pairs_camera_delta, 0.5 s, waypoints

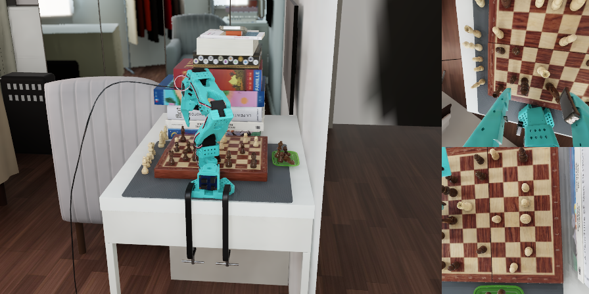R -63 -59 1248, -13 75 65, 99 10 8, 44. Camera 492, -1 -94 -34

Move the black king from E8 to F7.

position x=-5 y=-9 z=+0 rotation rx=+7.9 ry=-14.2 rz=-9.9 grip=+1
